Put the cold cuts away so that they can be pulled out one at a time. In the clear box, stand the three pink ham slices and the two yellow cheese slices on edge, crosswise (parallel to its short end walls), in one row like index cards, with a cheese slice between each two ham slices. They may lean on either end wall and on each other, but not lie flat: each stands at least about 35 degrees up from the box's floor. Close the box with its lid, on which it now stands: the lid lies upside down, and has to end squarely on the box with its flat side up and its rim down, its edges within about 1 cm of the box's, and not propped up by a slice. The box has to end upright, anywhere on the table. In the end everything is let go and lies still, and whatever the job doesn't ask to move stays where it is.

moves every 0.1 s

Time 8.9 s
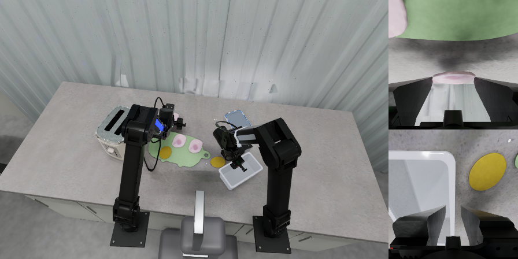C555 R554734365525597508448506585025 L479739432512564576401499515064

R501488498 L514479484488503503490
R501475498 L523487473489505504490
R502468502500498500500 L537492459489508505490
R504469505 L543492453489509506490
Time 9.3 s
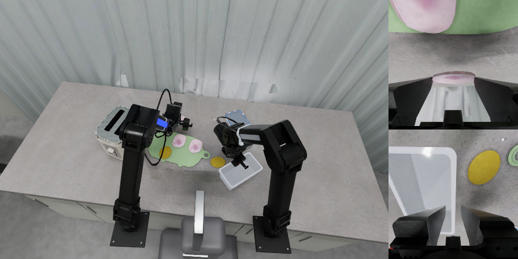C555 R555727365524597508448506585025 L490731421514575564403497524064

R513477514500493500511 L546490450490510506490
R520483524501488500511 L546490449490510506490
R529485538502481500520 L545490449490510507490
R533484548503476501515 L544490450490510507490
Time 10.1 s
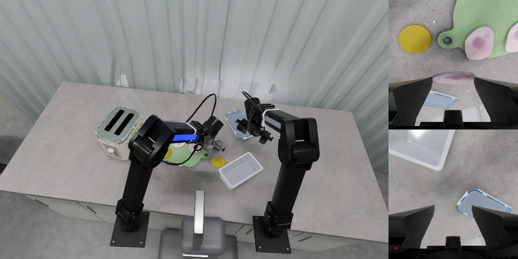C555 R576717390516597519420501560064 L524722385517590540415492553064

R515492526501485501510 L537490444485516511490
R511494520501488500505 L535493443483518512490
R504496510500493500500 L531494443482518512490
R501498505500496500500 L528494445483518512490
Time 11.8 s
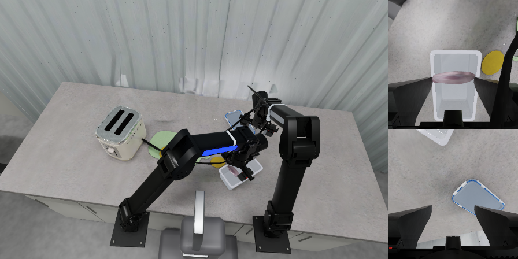C555 R580715398512597523412500547073 L549716346500600500447500585063

hold
hold
L499511501
L499522501
L498534501
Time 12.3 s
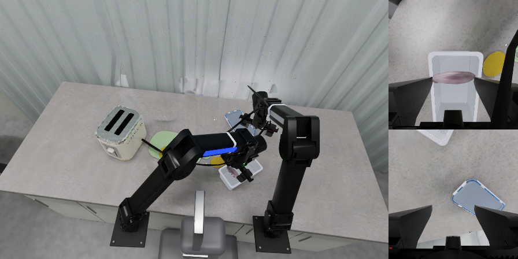C555 R580715398512597523412500547073 L549721346499600500447500585063

L498539502500501500490
L499533503
L500526503
L501518502
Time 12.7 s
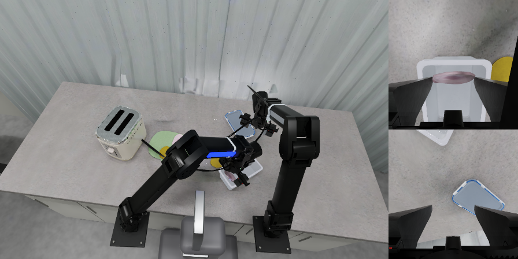C555 R580715398512597523412500547073 L548732347499600500448500586063

L501516501
L500510500
L499505500
L499501500500500500514
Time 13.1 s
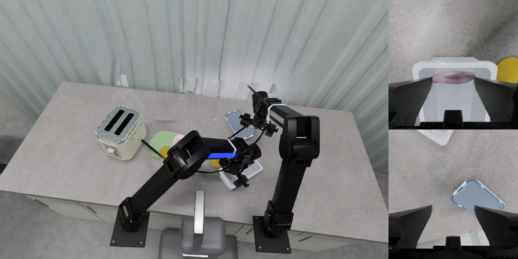C555 R580715398512597523412500547073 L549735347500600500448500586064

L499501500500500500505
hold
hold
hold
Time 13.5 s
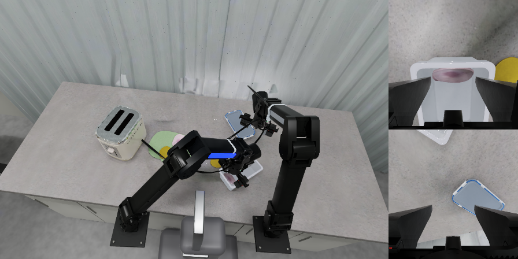C555 R580715398512597523412500547073 L549735347500600500448499586068

hold
L499488500
L499474500
L499466501
L501465503
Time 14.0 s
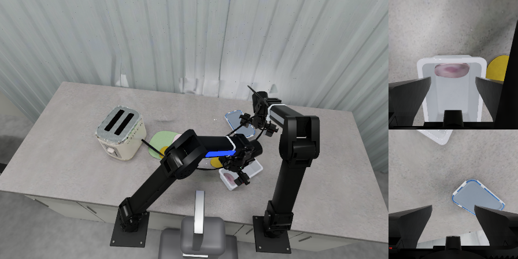C555 R580715398512597523412500547073 L548727347500600500448499586068

L494479511500506498500
L487491518500510498500
L478502533501518496500
L474507541502523494500
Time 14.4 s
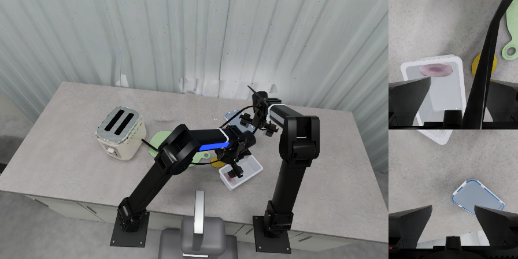C555 R580715398512597523412500547073 L542725356502600500461500592068

L476507542503524493505
L481505537503523493505
L489502525502519494500
L493501519501514496500
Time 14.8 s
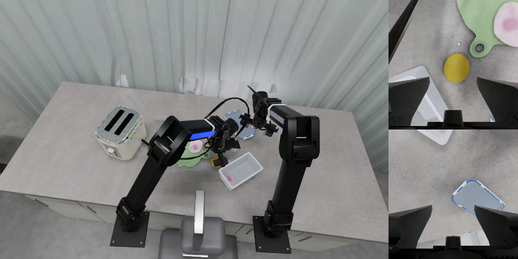C555 R580715398512597523412500547073 L533728369507600502484499599072

L499499508500508497500
L502498502499504498500
L504498499
L504499499
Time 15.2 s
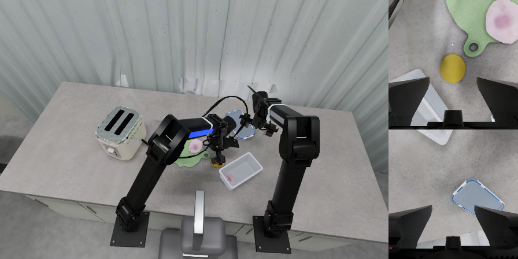C555 R580715398512597523412500547073 L533728371508600502489499599072

L503499499
L503499498
L502499499
L502499499
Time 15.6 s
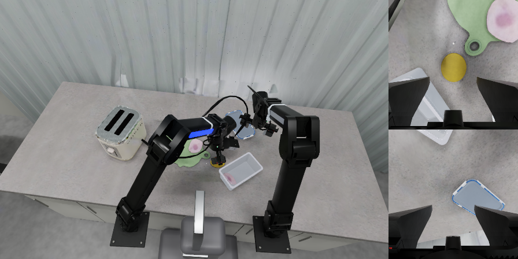C555 R580715398512597523412500547073 L533728371509600501489500599072

hold
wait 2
L501506500502500491500
L502512500503500483500
L504517504504500474500
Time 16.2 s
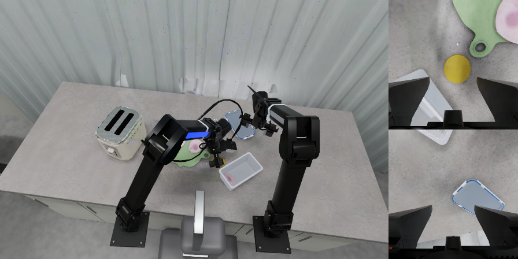C555 R580715398512597523412500547073 L532732369521598501489502599072

L507518507506500468500
L508518507507500465500
L509516507508501464500
L510512508508501466500
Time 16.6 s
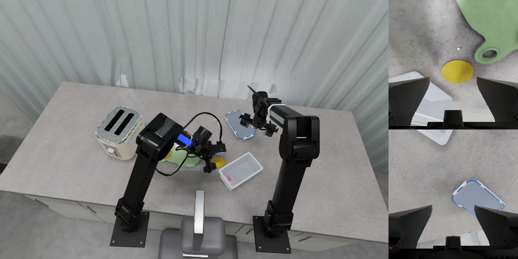C555 R580715398512597523412500547073 L533741369558581505489502599072

L508512506507501470500
L507507505505500478500
L505503505504500484500
L504501504503500491500
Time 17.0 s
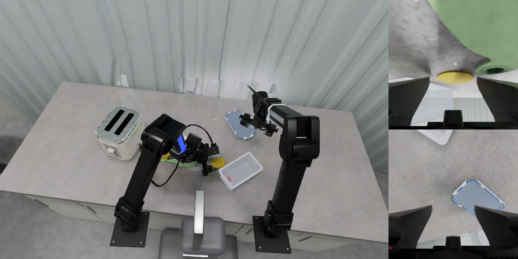C555 R580715398512597523412500547073 L535745371576564507490500600072

L501504501502499495500
L500502500501499498469
L498501500500499500469
L497502500500499501481
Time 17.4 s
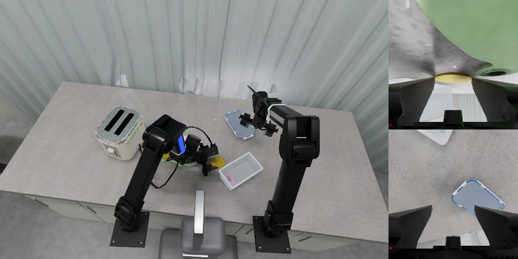C555 R580715398512597523412500547073 L536745371579561508490500599056

L497502500500499501486
L497502500500499501486
L497502501500499501486
L497500501
L498499500
L498499500
hold
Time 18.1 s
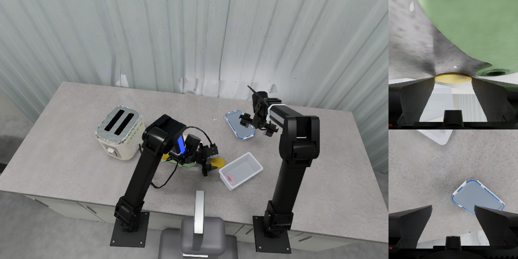C555 R580715398512597523412500547073 L535745371578562508489500599056

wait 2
L499490501500499502490
L499480501
L502468500499499508490
L503463497497498515490
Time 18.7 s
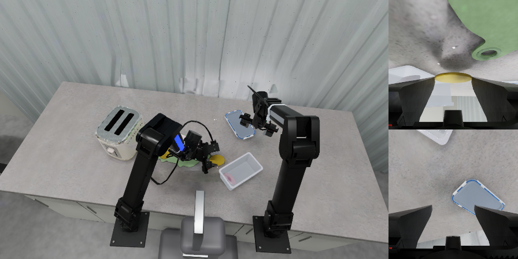C555 R580715398512597523412500547073 L534739371575566509487500599056

L506462493494494522490
L505465489491489525490
L505470484488486527490
L505471482488484527490
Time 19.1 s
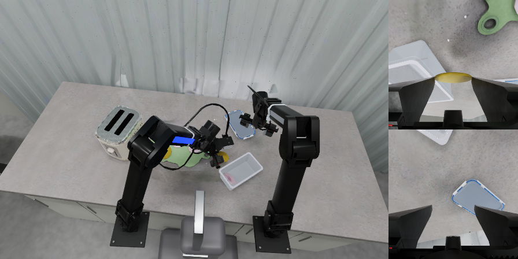C555 R580715398512597523412500547073 L538723368548587510475503597056

L509476476488484527490
L514479470489483526490
L518489464490485524490
L518495461491486523490
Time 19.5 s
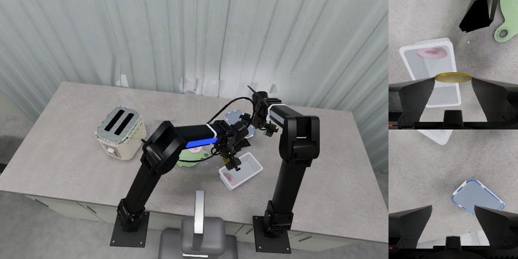C555 R580715398512597523412500547073 L545716357517598505458502591056

L515500467492488518490
L512501474494490514490
L506511486497493509490
L504520492499496505490
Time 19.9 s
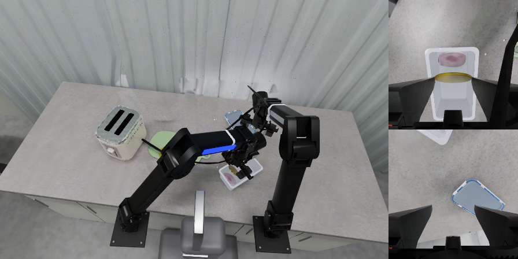C555 R580715398512597523412500547073 L550718348501600500449501586056

L502532497500498502490
L503539500
L503536501
L504528502
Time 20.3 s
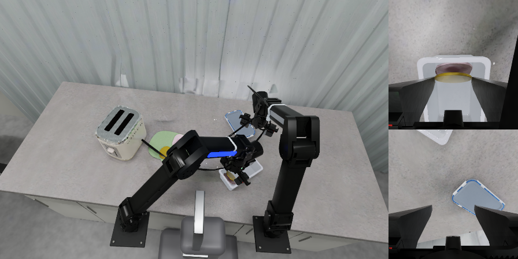C555 R580715398512597523412500547073 L549730347499600499449500586056

L504519503
L503516502
L502510502
L502505502
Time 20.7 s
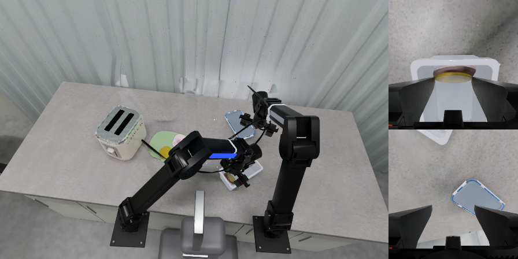C555 R580715398512597523412500547073 L550736347500600500448500586056

L501503502
L501502501
L500502501
L500502501
hold
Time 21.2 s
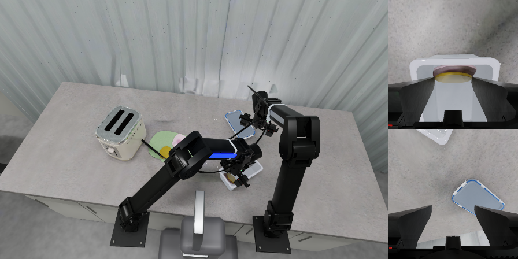C555 R580715398512597523412500547073 L550736347500600500448500586056

hold
hold
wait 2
L500500500500499501514
L500500500500500501506
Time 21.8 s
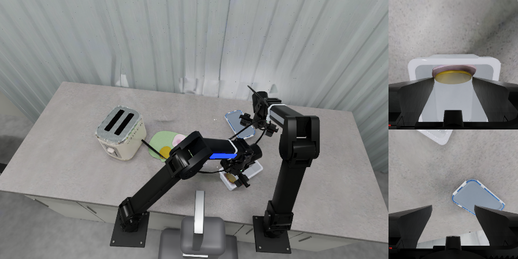C555 R580715398512597523412500547073 L550737347500600500448500585058

hold
hold
hold
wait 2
L501487500
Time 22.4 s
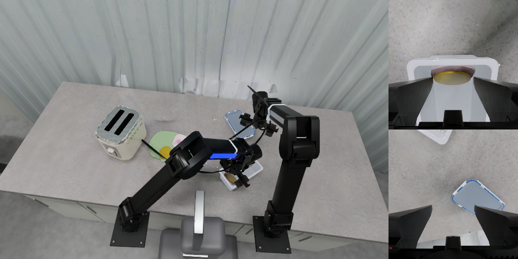C555 R580715398512597523412500547073 L550736347499600500448499585062

L501475500
L501467501
L501465501500499498500
L491476506500497499500
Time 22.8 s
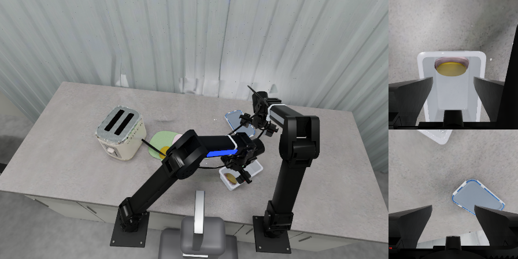C555 R580715398512597523412500547073 L550727348499600500448499585062

L482486512500494499500
L468496524501489499500
L461499531502486498500
L454500539503483497506
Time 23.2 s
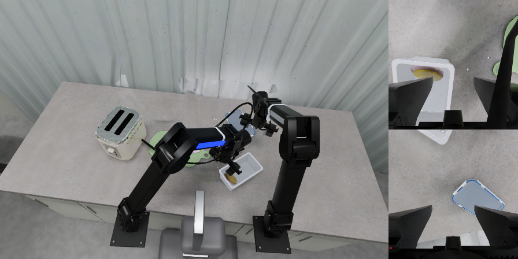C555 R580715398512597523412500547073 L536725357499600501436499577063

L451500542503482497506
L449500544503482497508
L449500543503482497500
L449500542504482497506
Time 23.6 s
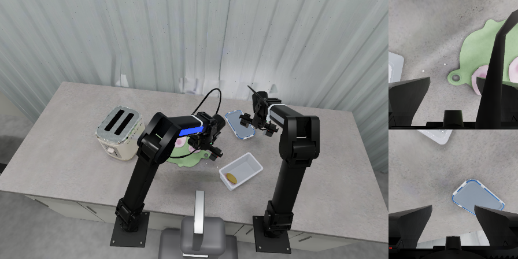C555 R580715398512597523412500547073 L519726371501600503421499561071

L449500542504482497500
L452500540503483497505
L454500539503484497500
L462499532503488498500
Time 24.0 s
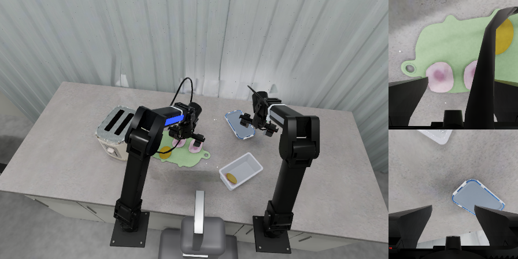C555 R580715398512597523412500547073 L497726388501600507407499538077

L470500527503490498500
L478500521502493498500
L481500518502494498500
L491499511501497499500
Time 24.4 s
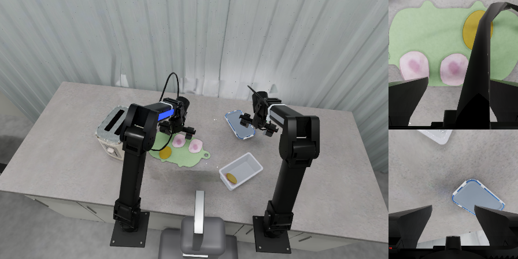C555 R580715398512597523412500547073 L488727396502600509404499528077

L499499506
L503499502
L502499501
L502499501
L502499501
L502499501
